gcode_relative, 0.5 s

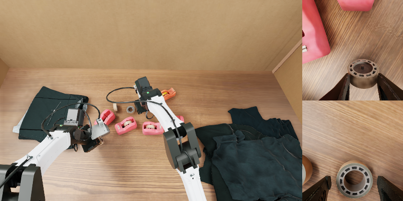R 524 -31 23, 34 11 -93, 38 -93 2, 60. L 338 183 41, 20 -29 -94, -85 -52 -2, 35. Camera 68 -48 889, 49 -1 -87, 0 -100 2

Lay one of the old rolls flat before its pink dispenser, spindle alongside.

T1 G91 G1 X-1.9 Y4.2 Z-1.6 A-0.1 B0.4 C0.0 S59.7
T2 G91 G1 X0.9 Y-1.5 Z-6.0 A-12.5 B-7.4 C0.8 S32.7
